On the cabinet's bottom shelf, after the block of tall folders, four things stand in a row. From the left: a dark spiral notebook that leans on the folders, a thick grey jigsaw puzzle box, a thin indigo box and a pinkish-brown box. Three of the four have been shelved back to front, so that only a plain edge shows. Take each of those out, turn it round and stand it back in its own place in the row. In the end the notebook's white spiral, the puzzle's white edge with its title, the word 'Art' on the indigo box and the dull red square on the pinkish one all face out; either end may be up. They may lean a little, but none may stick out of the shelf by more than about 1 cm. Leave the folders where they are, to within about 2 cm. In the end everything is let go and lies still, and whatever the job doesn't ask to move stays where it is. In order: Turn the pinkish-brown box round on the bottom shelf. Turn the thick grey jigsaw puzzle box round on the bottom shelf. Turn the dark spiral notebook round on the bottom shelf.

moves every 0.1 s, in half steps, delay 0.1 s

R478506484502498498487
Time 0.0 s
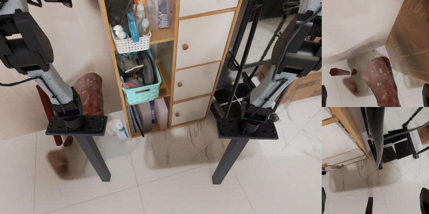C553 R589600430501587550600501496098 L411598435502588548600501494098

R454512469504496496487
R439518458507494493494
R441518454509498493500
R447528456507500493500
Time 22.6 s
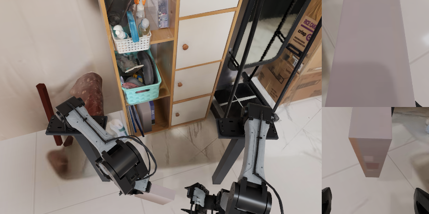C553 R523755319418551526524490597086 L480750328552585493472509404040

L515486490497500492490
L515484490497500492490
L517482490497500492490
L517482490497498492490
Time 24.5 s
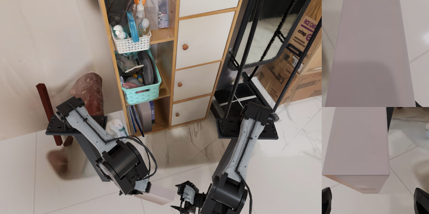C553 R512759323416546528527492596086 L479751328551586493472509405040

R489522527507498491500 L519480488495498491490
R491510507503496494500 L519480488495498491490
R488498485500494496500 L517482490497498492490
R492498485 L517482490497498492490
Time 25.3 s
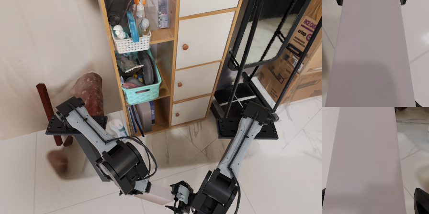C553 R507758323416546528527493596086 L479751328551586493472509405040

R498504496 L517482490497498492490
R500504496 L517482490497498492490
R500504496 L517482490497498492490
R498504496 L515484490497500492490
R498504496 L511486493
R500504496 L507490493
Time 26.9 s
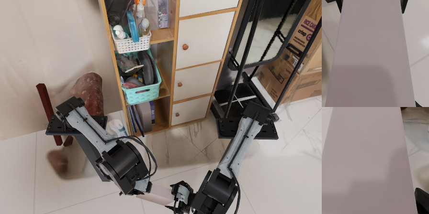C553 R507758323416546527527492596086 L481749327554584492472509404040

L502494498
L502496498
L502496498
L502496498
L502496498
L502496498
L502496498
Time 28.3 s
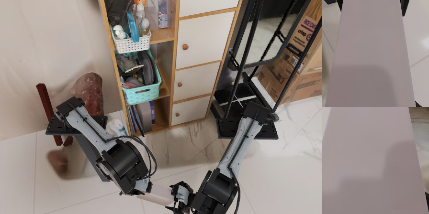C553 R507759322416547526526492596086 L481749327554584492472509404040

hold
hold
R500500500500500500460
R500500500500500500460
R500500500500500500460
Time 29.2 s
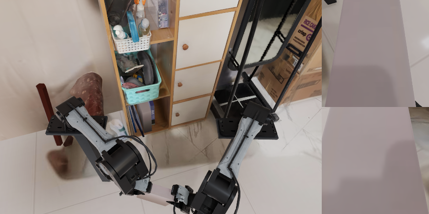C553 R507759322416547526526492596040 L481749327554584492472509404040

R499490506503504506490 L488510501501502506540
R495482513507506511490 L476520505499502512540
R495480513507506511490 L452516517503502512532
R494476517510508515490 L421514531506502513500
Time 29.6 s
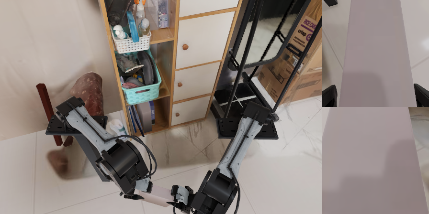C553 R507759322416549525525493597040 L482748327555583492473509404078

R494476517510508515490 L423514533506500513500
R494476517508510515490 L418522541506498515500
R494476517508510515490 L413528548506498515500
R500466536508518515490 L423546535504502514500
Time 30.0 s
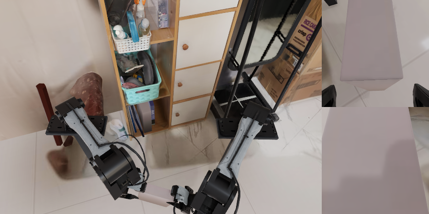C553 R507759322416549525524492597040 L475745327556582491471510405079

R506458556508528517490 L445560514501504512500
R511454579504538516490 L469548508499500510500
R508450590496544521490 L481532506499500508500
R502452576494540523490 L480524516501498510500
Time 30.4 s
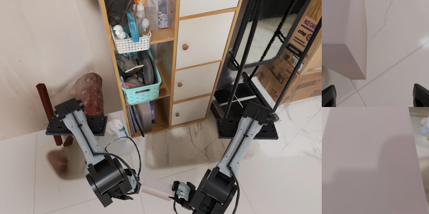C553 R510759329421552533532488594040 L471749327556582490469509405079

R501454580492540523490 L482522516503500510500
R501454584492540521490 L483518514501500508500
R499458579494536521490 L483518512501500508500
R501462582500534516490 L483516510501500508500
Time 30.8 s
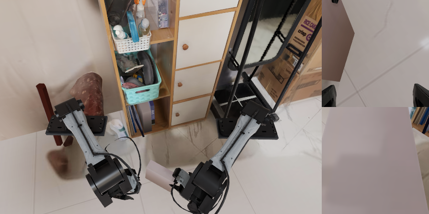C553 R512757341429554545550494587040 L471748326557581490470509405079

R504464586504532514490 L485516512503502508500
R507464596505532509490 L487514509501502508500
R511468601509532507490 L485514510501502508500
R517474603510530503490 L483516510501502510500
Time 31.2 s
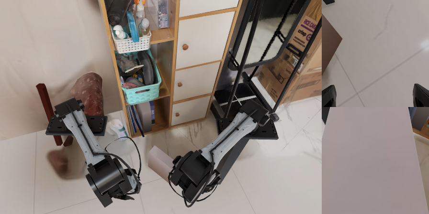C553 R512755353437557553564501577040 L472748326558581490470509405079

R524478604514530498490 L483516512503502510500
R528482585516522496490 L483516512503502510500
R534486589515522492490 L481516512503502510500
R535488595513524491490 L481518512503502512500
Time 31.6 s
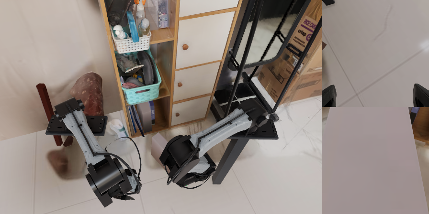C553 R513754365445559560575503566040 L472748326559580489470509405079

R540494606513528487490 L481518512503502512500
R534494611513528487490 L481518512503502512500
R522496604511526489490 L479520514503502512500
R509496596507526491490 L478520517503502512500
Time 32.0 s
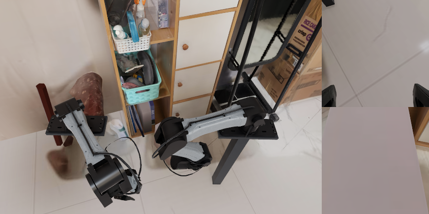C553 R513754380456562566585505552040 L472747326559580489470509405079

R498498591507524491490 L481518512501502510500
R481496587506524495490 L479518512501502510500
R471492582506522497490 L479518512501502510500
R469486564506516501490 L481518512501502510500
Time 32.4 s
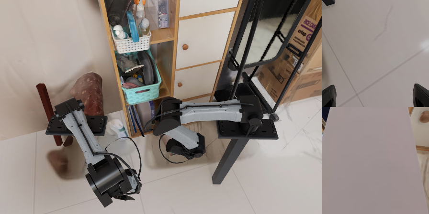C553 R515757394470566569592501539040 L472748326558580490470509405079

R472486555508514501490 L481518514503502510500
R477490549508512499490 L479518514503502510500
R481492548508514501490 L481518512501502510500
R484486536510510503490 L481518512501502510500
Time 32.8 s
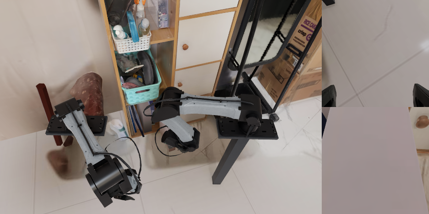C553 R513758401476568570594500533040 L472748326558580490470509405079

R488488521508506503490 L479518512503502510500
R495492511508502501490 L481518512503502510500
R499494508506502501490 L481518512501502510500
R503498508506504499490 L481518512501502510500
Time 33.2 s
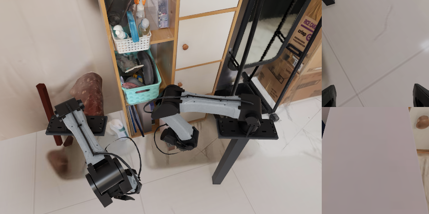C553 R512759403477569569595500532040 L472748326558580490470509405079

R509500507506504499490 L479518512501502510500
R513502507508504499490 L479518512501502510500
R517504506508504499490 L481518512503502510500
R517504506508504497490 L479518514501502510500
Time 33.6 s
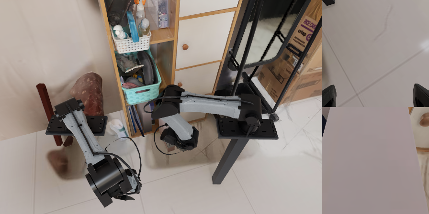C553 R512759402475570567594501533040 L472748326558580490470509405079

R517502508508506497490 L481518512501502510500
R515500508510506497490 L479518512503502510500
R515500510510506497490 L479518512503502510500
R515500510510506497490 L481518512501502510500
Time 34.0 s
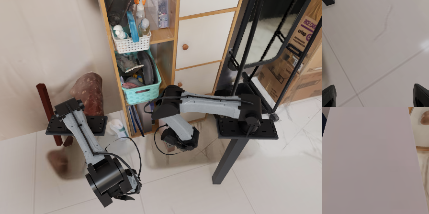C553 R512760402475570567594502533040 L472748326558580490470509405079

R515500510510506497490 L481518512501502510500
R517500510510506497490 L479518512503502510500
R515500510510506497490 L479518514503502510500
R517498510510506497490 L481518514501502510500
R513496511510506497490 L481518512501502510500
R513496511510506497490 L479518512503502510500
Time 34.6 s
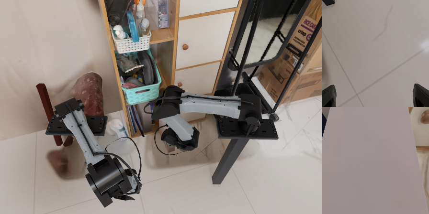C553 R512760402475570567594501533040 L472748326558580490470509405079

R513496511510506497490 L479518514501502510500
R513496511510506497490 L481518512501502510500
R520498520516508496490 L479518514503502510500
R527500529520510496490 L479518514503502510500
R524502536518510496490 L481518512501502510500
R517500542515508494490 L481518514501502510500
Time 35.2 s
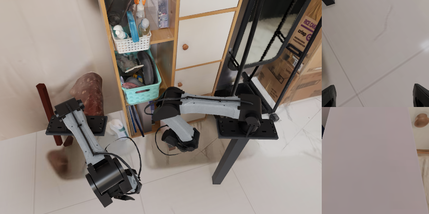C553 R514761404478567571595499531040 L472748326558580490470509405079

R496500541508504495490 L479518512503502510500
R482502538502500498490 L479518514503502512500
R479504543 L481518514501502510500
R479504549 L481518512501502510500
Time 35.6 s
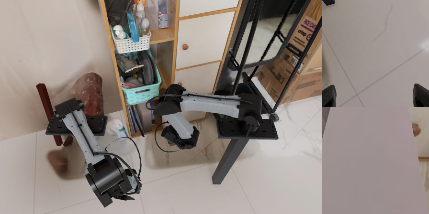C553 R514762410481565574596497527040 L472748326558581490470509405079

R479502549498498498490 L481518512501502510500
R481502544 L481518512501502510500
R479500543 L481518512501502510500
R475496547 L481518512501502510500
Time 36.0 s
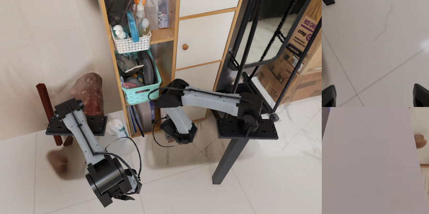C553 R512763418482566573596497527040 L472748326558581490470509405079

R470498560 L481518512501502510500
R468498570502496502490 L481516514503502510500
R465498580 L483514514503500508500
R465502580 L487512511503500506500
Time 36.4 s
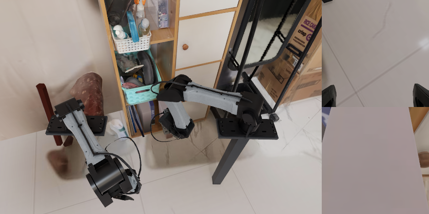C553 R510765427482566573596497526040 L471748326557582489469508405079

R466504576504496502490 L489510511
R468504572506496503490 L489510513
R472504557504496504490 L491508511
R477506545 L491508511
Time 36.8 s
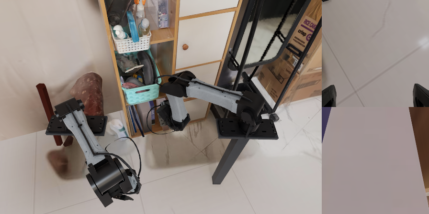C553 R506765438482564574597497525040 L471749326556582488469508405079

R488508534 L491508511
R495508529 L491508511
R501506524 L491508511
R504508522500504504490 L491508511
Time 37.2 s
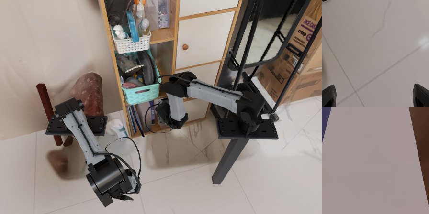C553 R503767442480564574596497528040 L471749326556582488469508405079

R506508515498504504514 L491508511
R505510508494502505509 L493506509
R507510505494502505507 L495504507
R517508508494504503500 L498502504
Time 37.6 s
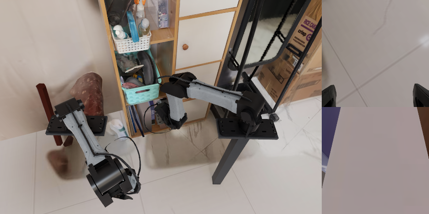C553 R501767442478564574595498530049 L470750327555583489469509405079

R523502491496506502500
R531496472496508500500
R539490453496510500500
R538482441496508500500
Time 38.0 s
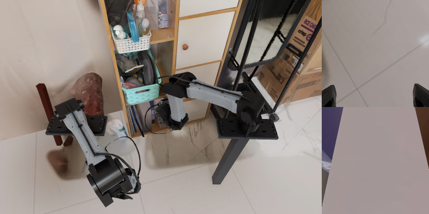C553 R503766440479564574596498528048 L470750327555583490469509405079

R521468437496504504530
R511460434497500506530
R500458430497498508513
R492458428497496510500
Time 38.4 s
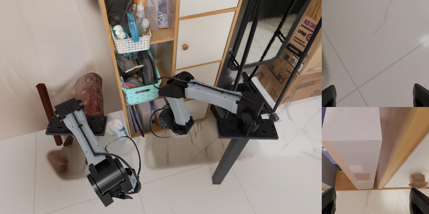C553 R510762430483563576597496525077 L470750328555583490469509405079

R464468434495498511500
R437478441493498509500
R433484455493498511500
R418486469494500515500
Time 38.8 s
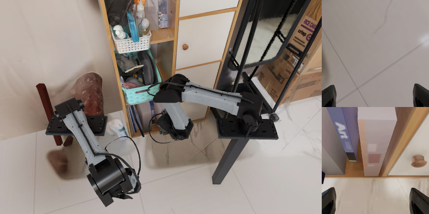C553 R507757420483563576596495526077 L470750328555583490469509405079

R409494474491500513500
R400496473491500513500
R398506473491498513500
R411516474491498511500
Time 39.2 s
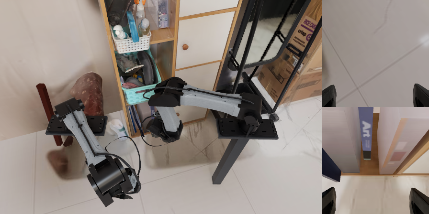C553 R496758417483564575596495526077 L470750328555583490469509405079

R433520475491498507500
R470534485488498503500
R501546494486498498500
R520554498485496494500
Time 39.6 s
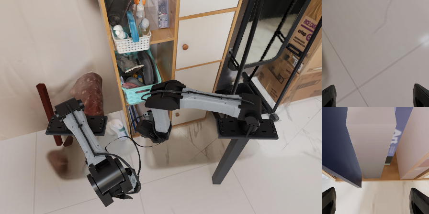C553 R484758416481563575597499525077 L470750328555583490469509405079

R526556497485494492500
R520552496485494494500
R511542489485492494500
R496528486486492500500
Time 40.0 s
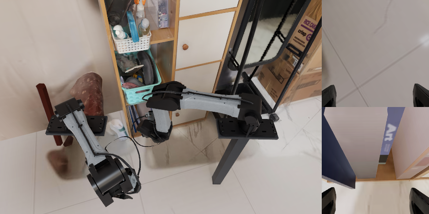C553 R487762419484564575597497524077 L470750328555583490469509405079

R487516487489492505500
R489516487488492503500
R491518487488492503500
R492518485488492501500
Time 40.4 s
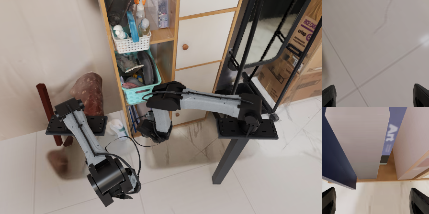C553 R487762419483564575597498524077 L470750328555583490469509405079

R492518485488492501500
R492518487488492501500
R492518487488492501500
R492518487488492501500
R492518487488492501500
R492518487488492501500
R492516487488492501500
R497514488492494501500
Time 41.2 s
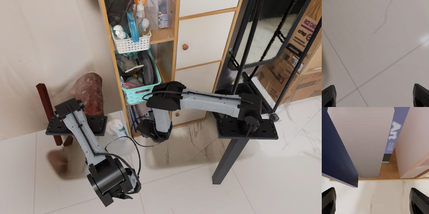C553 R486762418481565573597499526077 L470750328555583490469509405079

R499510492494496501500
R502508496
R504508496
R504506496
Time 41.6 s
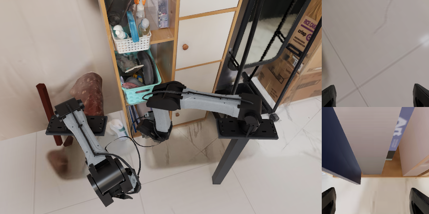C553 R485763418480567571596500527077 L470750328555583490469509405079

R504506496
R504506496
R504506496
R504506496
R504506496
R504506498
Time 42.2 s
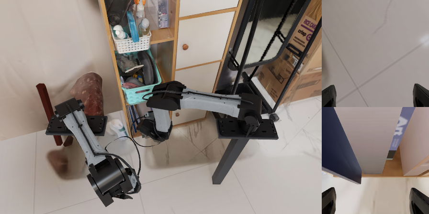C553 R485763418479567571596500528077 L470750328555583490469509405079

R506504497
R506504497
R504510514500500496500
R503516528499500494500
R498520540497498492500
R496520541497494492500
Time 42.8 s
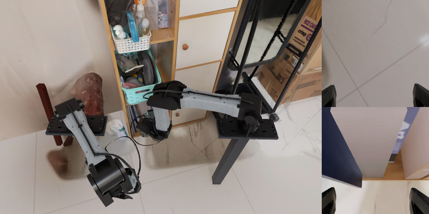C553 R484764421480567571596501527077 L470750328555583490469509405079

R499516524497494492500
R498516518497494494500
R498516516497496494500
R500514518
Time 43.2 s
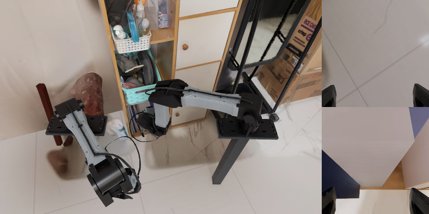C553 R482765427479568571596500528077 L470750328555583490469509405079

R504512518
R504510514500500496500
R503512512
R505512508
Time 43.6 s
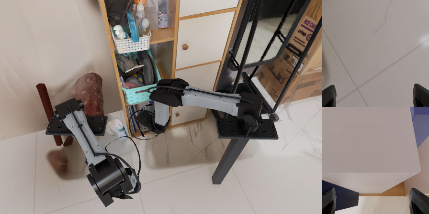C553 R482766430480568571596500528077 L470750328555583490469509405079

R500506504498500500500
R496500502500500502500
hold
hold
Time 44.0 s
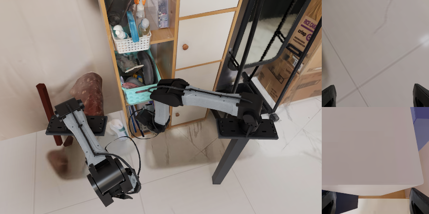C553 R481766431480567571596500528077 L470750328555583490469509405079

hold
hold
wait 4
R503508506498500498500
R506514513497500494500
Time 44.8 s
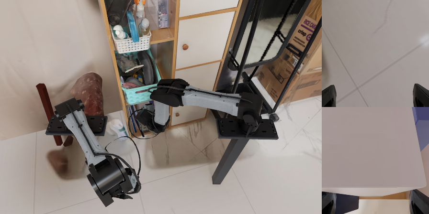C553 R481766431479567571596500528077 L470750328555583490469509405079

R502514522
R503512524
R502506516498500496460
R503504508498498496460
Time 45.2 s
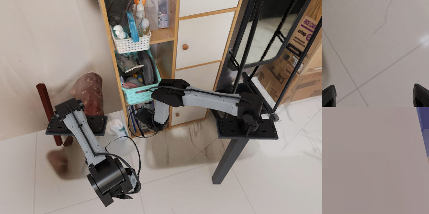C553 R480767435480568571596500527067 L470750328555583490469509405079

R504504502498498496460
R506504501498500496460
R508504503498500496460
R508504503498502496460
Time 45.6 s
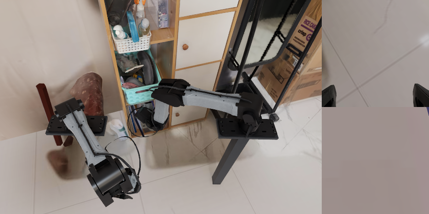C553 R480767435480568571596500528050 L470750328555583490469509405079

R495478507504504502490
R481450510511508507490
R469424513517512512490
R470418519517514512490
R467406510520514514490
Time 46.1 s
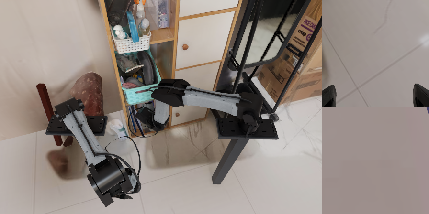C553 R481767434480568571596500527050 L470750328555583490469509405079

R462394504522516518490
R463392492524516517490
R461392490524518517490
R464392486524518519490
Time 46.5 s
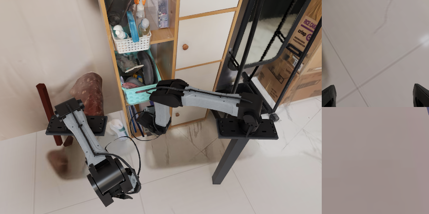C553 R484766427481568571596499527050 L470750328555583490469509405079

R466392482525520521490
R473394473525520521490
R478396464525520521490
R472402487525518521490
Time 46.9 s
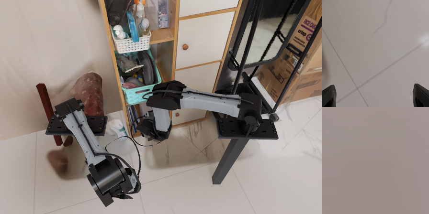C553 R486763417481568571597499526050 L470750328555583490469509405079

R474406485526518519490
R479406478526518517490
R480406486526518517490
R481408474526516517490
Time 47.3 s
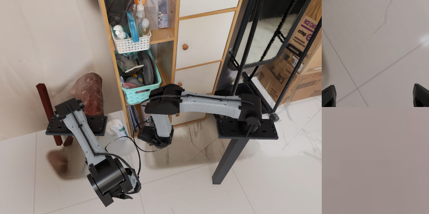C553 R489761407481567572597500525050 L470750328555583490469509405079

R484408466526516519490
R481410478526516517490
R483410472526514519490
R484408468527512521490
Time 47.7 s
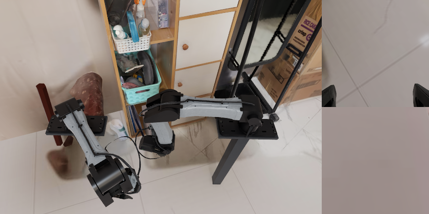C553 R491759398481567571597500526050 L470750328555583490469509405079

R485410477528514519490
R489414469528508515490
R496414464528504513490
R495414472530502513490
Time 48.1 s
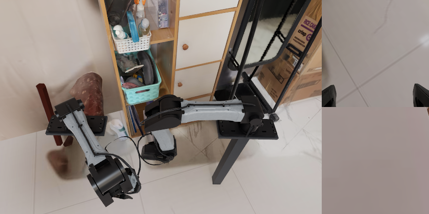C553 R495757388480567571596499528050 L470750328555583490469509405079

R492420465530490515490
R491422459530478517490
R489424469530480515490
R505436471531478509490
